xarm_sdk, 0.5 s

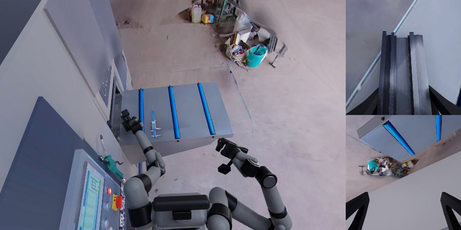R 277 -244 343, 77 3 -64, 29 88 39, 90. L 631 333 30, 63 40 -67, 53 -85 0, 52. Camera -104 17 1156, 57 0 -82, -4 -100 -2
right.set_servo_cartesian([276.7, -243.5, 342.9, 148.7, 41.9, 139.8])
right.set_gripper_position(846)
left.set_servo_cartesian([630.8, 333.2, 29.8, 179.9, -48.0, 32.3])
left.set_gripper_position(491)

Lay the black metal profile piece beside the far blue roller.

right.set_gripper_position(838)
left.set_servo_cartesian([631.6, 336.6, 29.5, 179.7, -48.6, 32.6])
left.set_gripper_position(109)
